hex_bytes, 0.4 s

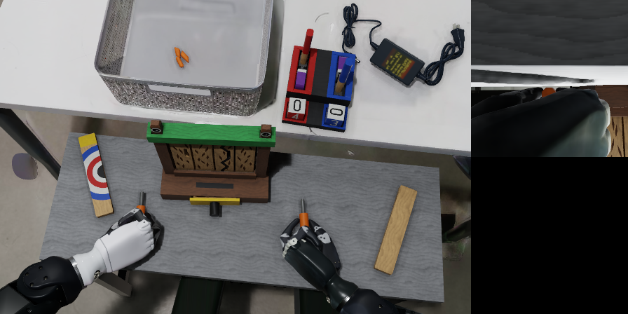R 128 946 236, 5 49 87, -100 -1 6, 15, tips -29 90 166, -31 131 175, -32 98 117, -51 101 113, -69 103 108. L -177 945 248, 3 51 86, 100 1 -4, 15, tips -12 102 167, -14 138 177, 0 104 118, 20 108 119, 38 109 119. Camera 875, 0 93 36, 100 0 0

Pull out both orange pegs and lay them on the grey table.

7FD7FF81C8148117DAFFF8008008008008008008008008008008008008008008007FB80280A7FE8087FBFFF800800800800800800800800800800800800800800800
